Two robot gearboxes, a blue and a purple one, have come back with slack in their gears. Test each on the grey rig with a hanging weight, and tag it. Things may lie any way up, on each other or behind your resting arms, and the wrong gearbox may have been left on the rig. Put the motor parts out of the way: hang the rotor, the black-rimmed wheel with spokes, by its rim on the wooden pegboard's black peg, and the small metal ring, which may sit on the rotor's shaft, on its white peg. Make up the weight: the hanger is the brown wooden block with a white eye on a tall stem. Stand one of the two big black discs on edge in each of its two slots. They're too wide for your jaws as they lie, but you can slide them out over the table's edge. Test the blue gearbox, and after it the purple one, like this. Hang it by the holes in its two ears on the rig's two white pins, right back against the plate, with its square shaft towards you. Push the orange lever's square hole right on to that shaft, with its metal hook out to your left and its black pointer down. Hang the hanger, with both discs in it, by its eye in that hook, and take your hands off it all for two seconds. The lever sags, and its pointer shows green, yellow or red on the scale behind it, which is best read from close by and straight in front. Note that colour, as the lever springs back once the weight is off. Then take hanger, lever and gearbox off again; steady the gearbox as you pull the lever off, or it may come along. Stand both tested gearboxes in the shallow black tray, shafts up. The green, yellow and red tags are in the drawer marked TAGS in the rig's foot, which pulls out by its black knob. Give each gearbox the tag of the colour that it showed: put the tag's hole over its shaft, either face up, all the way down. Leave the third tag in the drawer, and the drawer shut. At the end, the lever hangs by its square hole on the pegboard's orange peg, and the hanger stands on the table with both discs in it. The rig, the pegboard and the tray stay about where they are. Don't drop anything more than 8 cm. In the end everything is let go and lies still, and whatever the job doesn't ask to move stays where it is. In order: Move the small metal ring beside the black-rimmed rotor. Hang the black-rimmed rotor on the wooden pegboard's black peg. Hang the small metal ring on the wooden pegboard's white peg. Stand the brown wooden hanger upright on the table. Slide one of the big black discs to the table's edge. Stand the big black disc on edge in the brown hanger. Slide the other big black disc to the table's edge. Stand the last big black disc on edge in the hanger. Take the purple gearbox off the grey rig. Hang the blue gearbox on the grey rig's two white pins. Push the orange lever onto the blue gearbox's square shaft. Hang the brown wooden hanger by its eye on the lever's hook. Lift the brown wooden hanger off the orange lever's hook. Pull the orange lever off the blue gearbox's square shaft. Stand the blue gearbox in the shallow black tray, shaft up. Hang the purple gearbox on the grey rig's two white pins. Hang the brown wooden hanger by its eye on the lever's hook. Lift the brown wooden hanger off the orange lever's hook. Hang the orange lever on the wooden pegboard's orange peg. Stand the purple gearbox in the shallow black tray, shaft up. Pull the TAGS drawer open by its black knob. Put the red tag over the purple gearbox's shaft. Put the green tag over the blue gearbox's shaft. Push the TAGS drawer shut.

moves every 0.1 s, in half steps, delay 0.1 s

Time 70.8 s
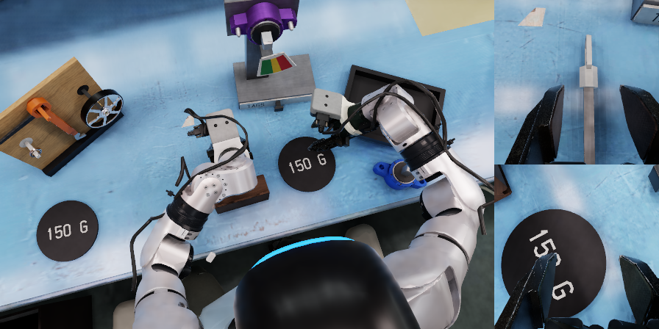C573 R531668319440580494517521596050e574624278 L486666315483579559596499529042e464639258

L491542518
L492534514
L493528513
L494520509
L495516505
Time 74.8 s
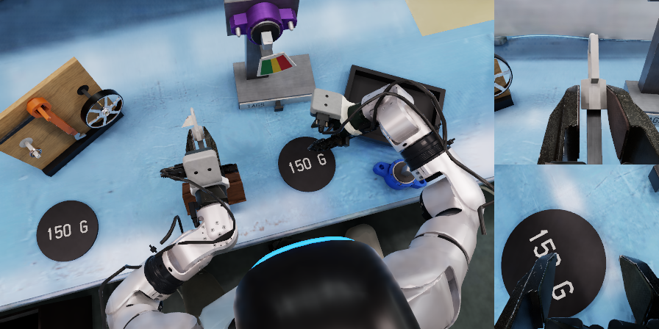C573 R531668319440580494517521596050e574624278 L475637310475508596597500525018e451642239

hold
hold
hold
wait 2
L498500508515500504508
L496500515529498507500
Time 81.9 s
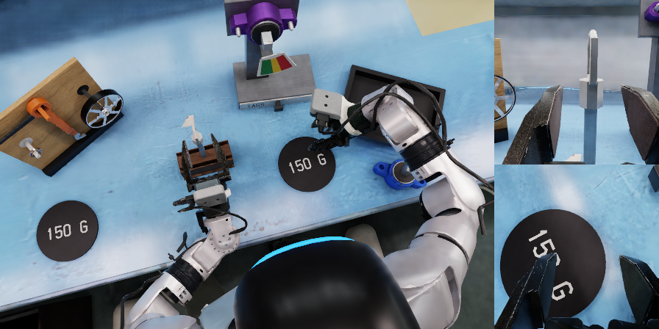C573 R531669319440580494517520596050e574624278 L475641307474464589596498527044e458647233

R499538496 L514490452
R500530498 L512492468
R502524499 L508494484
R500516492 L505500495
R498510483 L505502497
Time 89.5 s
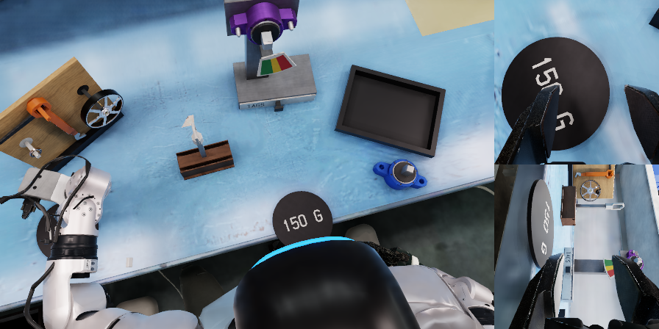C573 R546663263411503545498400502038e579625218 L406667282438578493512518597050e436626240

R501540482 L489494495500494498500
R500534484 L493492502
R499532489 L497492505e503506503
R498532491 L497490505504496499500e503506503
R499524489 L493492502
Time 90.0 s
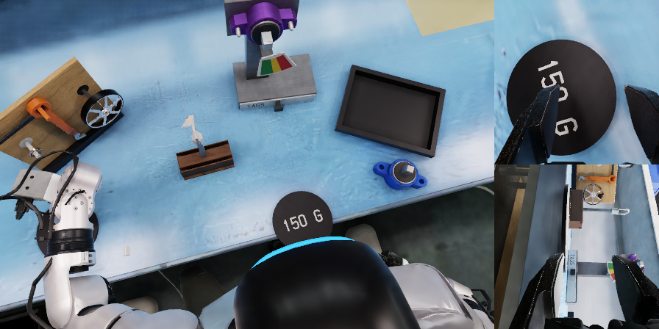C573 R546671263410501544498400498038e580630224 L405668282441580489509520598050e437626242

R497518489e508500518 L494494500
R494514492e510500519
R493514496
R491516496
R493516496
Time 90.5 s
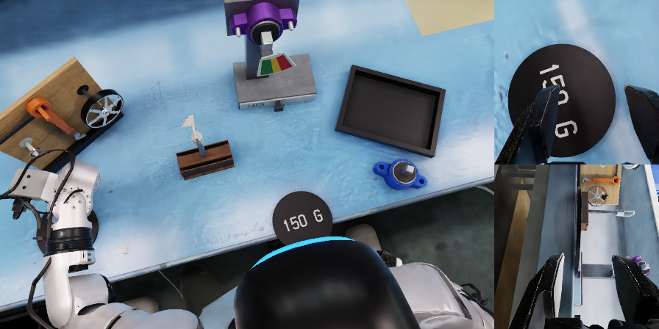C573 R544674263410501544498400498038e581632228 L404667282440579489507520598050e437626242

R494512492
R497508489e507496512
R499504489e510494511
R502502492
R500502492
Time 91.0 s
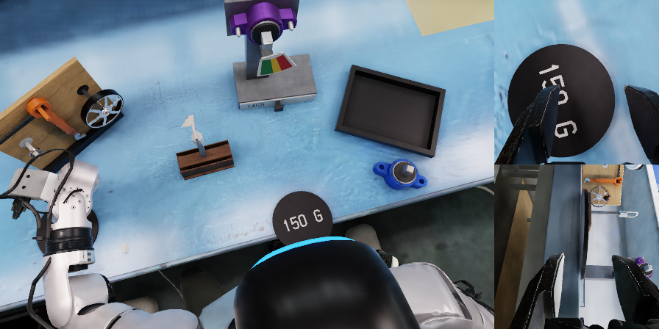C573 R543676263410501544498400498038e581632229 L404667282440579489507519598050e437626242

R502502492
R502502492
R501502494
R501500496
hold
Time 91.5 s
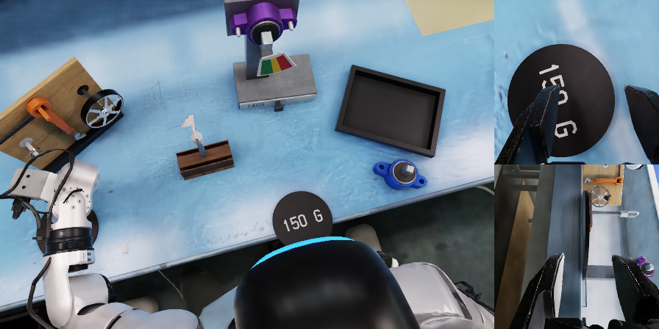C573 R543676262410501544498400499038e581632229 L404667282440579489507519598050e437626242

hold
hold
hold
R490500506
R481502510
R464500518
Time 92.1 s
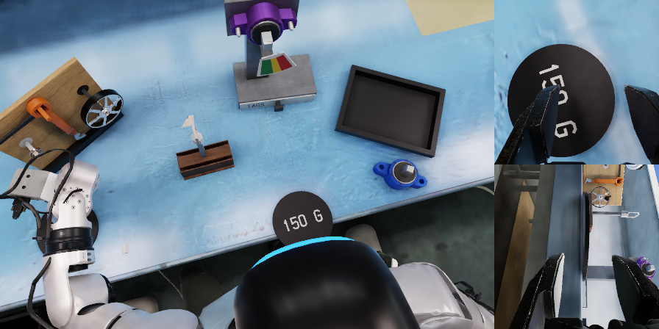C573 R543676263410502544498400500038e581632230 L404667282440579489507519598050e437626242

R453500523
R447496528e499506512
R449496528e500508516
R455496523
R458498520
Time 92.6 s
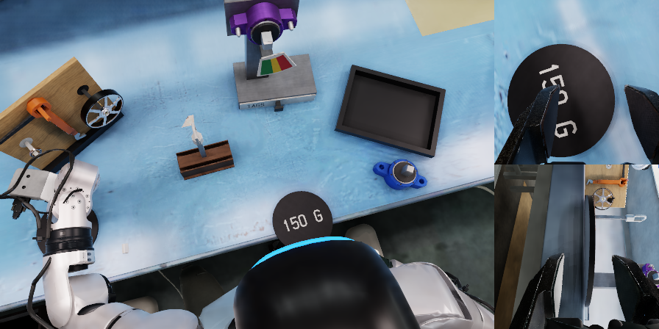C573 R533676267410502543497400500038e580633231 L404667282440579489507519598050e437626242

R466498518
R475496516
R485496511
R490496506
R493496504501502504462
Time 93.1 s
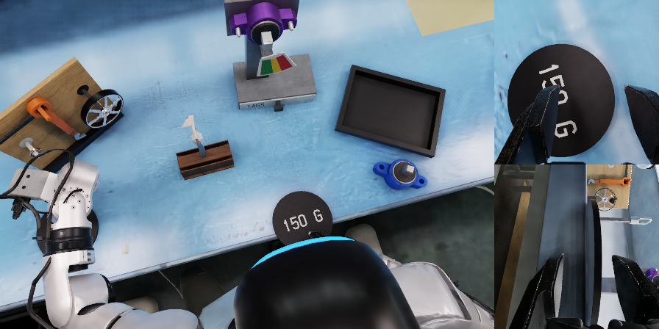C573 R529677270410503544497400500038e579635231 L404667282440579489507519598050e437626242

R493496504501502504462
R495496505501502502477
R497500503
R497500503
hold
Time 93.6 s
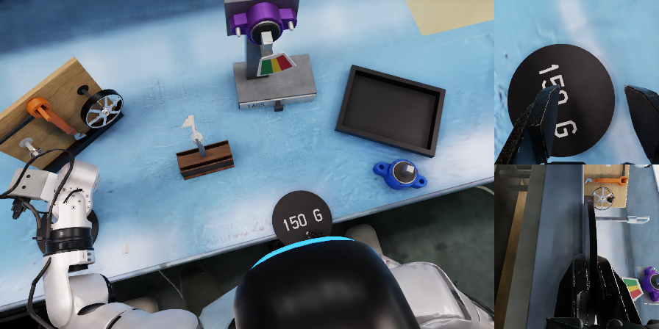C573 R528676270410501544499400500004e580634231 L404667282440579489507519598050e437626242

R500470506
R503440513
R504414517495498503496
R498402522488498505496e546430508
R497420518476496504496e541432517
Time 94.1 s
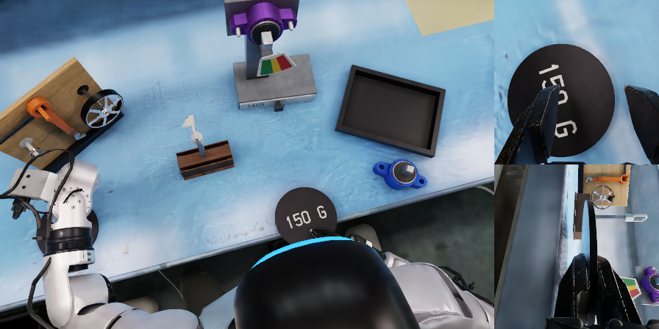C573 R529669271410507544495400505004e584628230 L404667282440579489507519598050e437626242

R495438513467498506496
R491452512462498505496
R491458512460496504496
R486460521460496504496
R482462528460498504496
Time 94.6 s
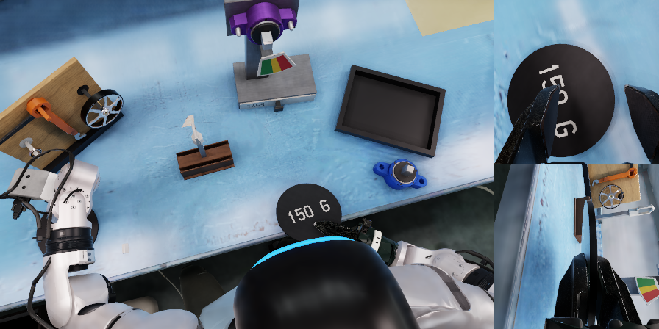C573 R529660273409521536491406533004e591615235 L404667282440579489507519598050e437626242

R475462539458498502496
R469462550458496502496
R464464559458496504496
R462466560456498503496
R462470558454498503496
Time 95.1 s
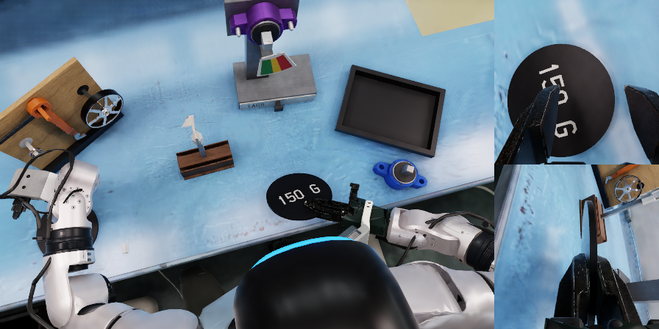C573 R523655283409534523486421560004e592611247 L404667282440579489507519598050e437626242

R466474559454500501496
R466476561455500499496
R468478562453498498496
R467476564453498498496
R469476564453498496496
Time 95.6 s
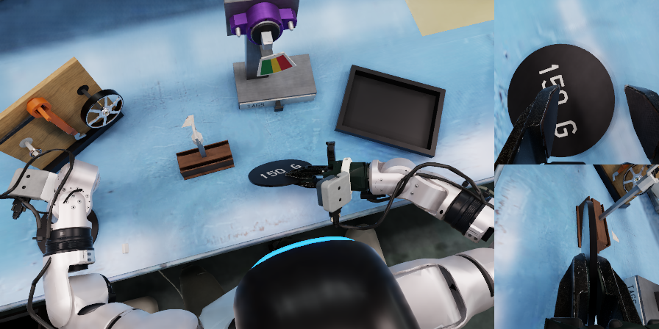C573 R515650295409542506481446582004e589615260 L404667282440579489507519598050e437626242

R469476564455500497496
R470474567457500497496
R471472571457500497496
R471470573458500495496
R471470573458500495496
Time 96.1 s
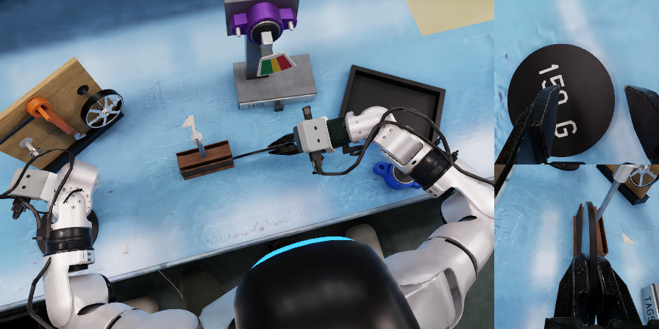C573 R506647307411544486474479594004e578621275 L404667282440579489507519598050e437626242

R471468573460500496496
R472468569464502497496
R475470564469502498496
R480472553475504500496
R490476541487504501496
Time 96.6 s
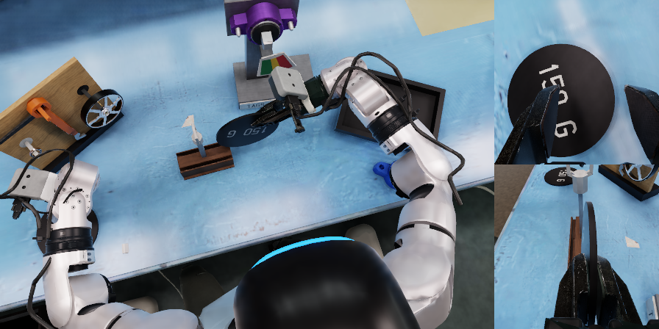C573 R499644318414541469470510595004e561620288 L404667282440579489507519598050e437626242

R487480526496504501496
R480478515
R474474512505502503496
R476472512507504504496
R476472512507502506496
